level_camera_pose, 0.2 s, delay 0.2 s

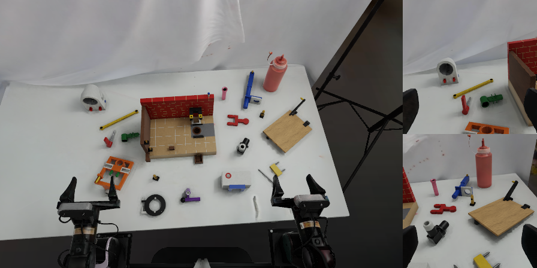R 275 743 193, -6 24 97, 100 8 4, 100. L -326 719 182, -7 12 99, 99 15 6, 100. Camera 940, -1 91 42, 100 1 0
R569686298494524597600508504100 L418680295493512599599515506100

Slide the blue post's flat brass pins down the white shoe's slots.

R569679304495536593599512500100
